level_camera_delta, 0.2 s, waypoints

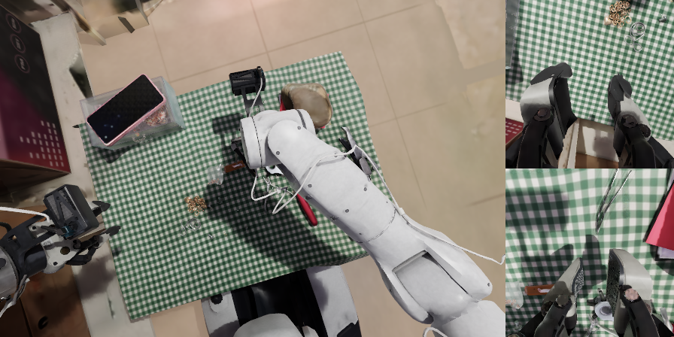R 9 620 121, -10 96 27, 98 4 21, 21. L -271 475 -79, 42 86 27, 53 0 -85, 30. Camera 683, -1 100 3, 100 1 0

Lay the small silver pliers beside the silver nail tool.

R505499479507482501501 L500500500500500500501
